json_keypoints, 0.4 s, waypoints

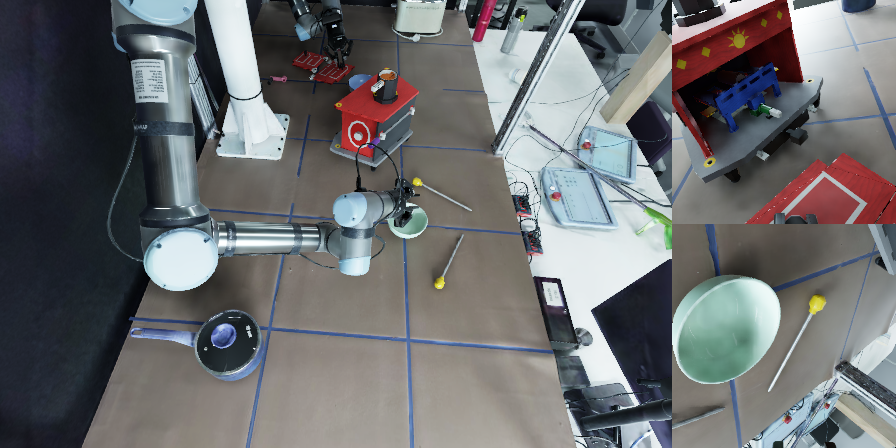R 593 -459 203, 62 56 -55, -5 72 69, 31. L 333 298 157, 23 -80 -55, -96 -11 -25, 16. Camera 404 -1125 1024, -3 57 -82, 100 7 1
{"right": {"points": [518.4, -526.3, 268.7, 594.5, -477.4, 185.8, 592.0, -440.8, 220.7]}, "left": {"points": [304.4, 394.1, 223.9, 315.1, 296.2, 152.9, 350.0, 300.2, 162.0]}}

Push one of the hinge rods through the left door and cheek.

{"right": {"points": [518.4, -526.2, 268.8, 594.5, -477.2, 186.1, 592.0, -440.7, 220.7]}, "left": {"points": [312.8, 324.8, 224.5, 331.0, 224.8, 160.0, 346.5, 221.7, 172.3]}}
